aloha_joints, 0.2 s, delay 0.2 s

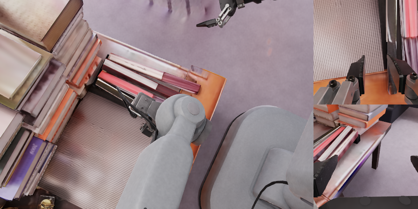R joints -92 52 36 94 26 6 -35, 416 -278 190, 76 52 -40, 57 -82 1, 100. L joints -4 -56 80 -108 -128 -1 -64, 386 78 133, 28 -1 -96, -2 -100 0, 30. Camera 289 194 965, 11 -20 -97, -88 -48 0
[-0.072, -0.969, 1.397, -1.878, -2.232, -0.016, -1.125, 0.29, -1.598, 0.906, 0.636, 1.637, 0.459, 0.098, -0.604, 1.00]

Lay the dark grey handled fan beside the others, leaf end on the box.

[-0.074, -0.937, 1.407, -1.920, -2.220, -0.025, -1.132, 0.29, -1.598, 0.906, 0.636, 1.637, 0.459, 0.098, -0.604, 1.00]
